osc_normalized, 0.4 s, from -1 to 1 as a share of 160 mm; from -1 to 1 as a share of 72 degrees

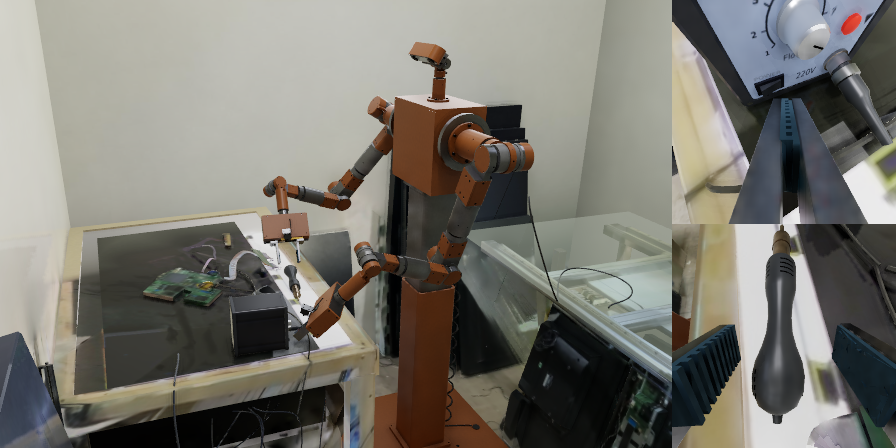R 435 -191 64, 9 64 -76, 99 -14 0, 58. L 529 243 29, 60 -33 -73, -48 -88 1, 0. Camera 945 1677 896, -32 -88 -34, -94 34 0

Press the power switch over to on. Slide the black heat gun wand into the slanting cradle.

[-0.001, 0.134, -0.209, 0.000, -0.002, -0.007, -0.28, 0.066, 0.000, -0.044, 0.001, 0.001, 0.001, 1.00]
